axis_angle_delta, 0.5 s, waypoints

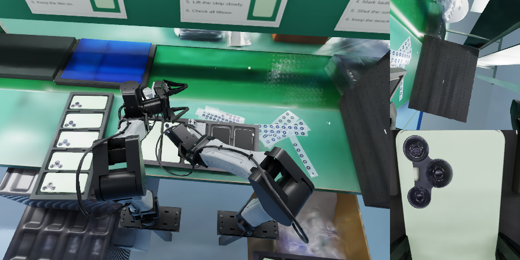R 258 32 61, 56 2 -83, 0 -100 -2, 70. L 360 78 220, 44 -90 -6, 22 4 97, 97. Camera -126 16 832, 51 2 -86, 7 -100 1

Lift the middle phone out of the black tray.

right position: -0.4 -0.5 3.1; rotation: 0.72 -0.69 0.09 6.4; gripper: 6.0
left position: 0.0 0.0 0.0; rotation: 0.11 -0.92 -0.39 0.1; gripper: 9.8
